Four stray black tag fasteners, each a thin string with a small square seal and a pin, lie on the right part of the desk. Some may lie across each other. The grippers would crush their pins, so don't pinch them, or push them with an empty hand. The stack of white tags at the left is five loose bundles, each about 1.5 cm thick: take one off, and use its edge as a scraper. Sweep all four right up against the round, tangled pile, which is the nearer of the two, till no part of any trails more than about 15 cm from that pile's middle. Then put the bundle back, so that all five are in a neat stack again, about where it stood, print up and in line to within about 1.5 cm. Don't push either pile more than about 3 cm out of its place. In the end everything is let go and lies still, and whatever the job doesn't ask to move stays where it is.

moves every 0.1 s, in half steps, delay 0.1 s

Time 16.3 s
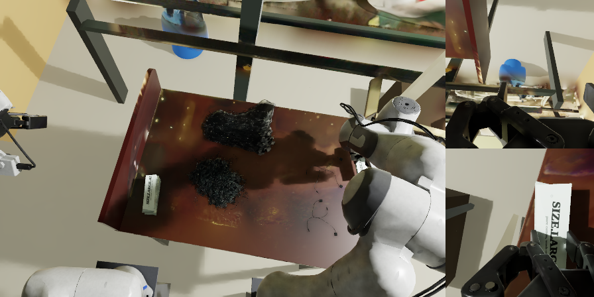C569 R621777349504599490401503490035e573637276 L379684345507587549401502510088e409633197

R495496497
R495496497
R495496497
R498496498
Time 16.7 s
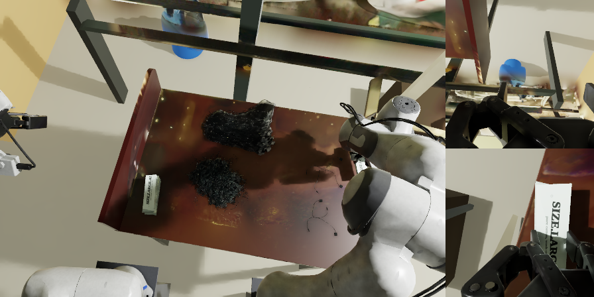C569 R620776349503599490401502490035e573637276 L379684345507587549401502510088e409633197

R498496498
R498496498
R498496498
R497496497
R497498497
hold
R497502497
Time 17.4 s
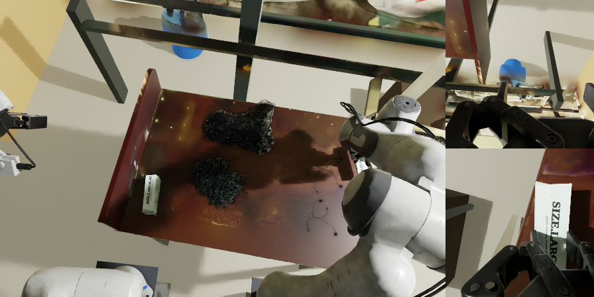C569 R620776349503599490401502490035e573636275 L379684345507587549401502510088e409633197

R497502497
hold
hold
hold
hold
